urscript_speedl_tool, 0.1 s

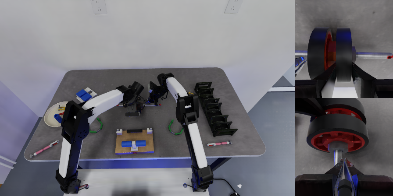R -2 748 591, -67 73 -13, -1 17 99, 0. L -93 715 556, -2 88 47, -100 0 -5, 24. Camera 815, 0 76 64, 100 0 0

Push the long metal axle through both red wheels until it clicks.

speedl(in_tool([-0.006, 0.008, 0.006, -0.04, 0.03, -0.02]), a=5) # right
rq_move(255) # right
speedl(in_tool([0.000, 0.000, 0.000, 0.00, 0.00, 0.00]), a=5) # left
rq_move(255) # left
